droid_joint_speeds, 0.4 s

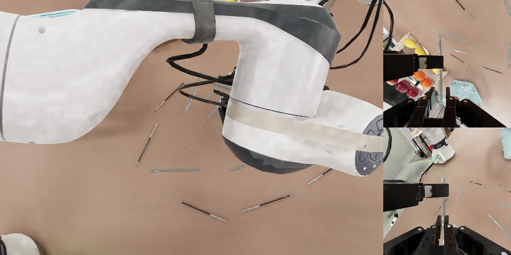R joints 20 27 20 -101 45 109 -87, 362 -10 223, -59 51 -63, 81 38 -45, 8. L joints -50 30 -30 -93 55 85 9, 349 37 259, 57 51 -64, -82 35 -46, 25. Camera 7 -2 851, 39 14 -91, 8 -99 -12

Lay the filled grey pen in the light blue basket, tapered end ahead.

[0.01, 0.00, 0.00, 0.01, 0.00, 0.00, 0.01, 1.00, 0.00, 0.00, 0.00, 0.00, 0.00, 0.00, 0.00, 0.74]
